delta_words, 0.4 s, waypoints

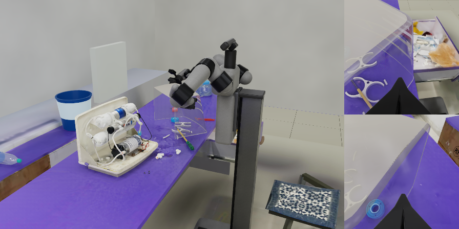R -22 625 2238, -58 47 -66, -74 4 68, 0. L 123 609 1834, 45 44 78, 87 -3 -48, 0. Camera 833, 0 34 94, 100 0 0

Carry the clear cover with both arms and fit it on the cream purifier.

R right 9 down 2 near 14 tipright 1 L left 8 up 3 away 18 tipaway 0
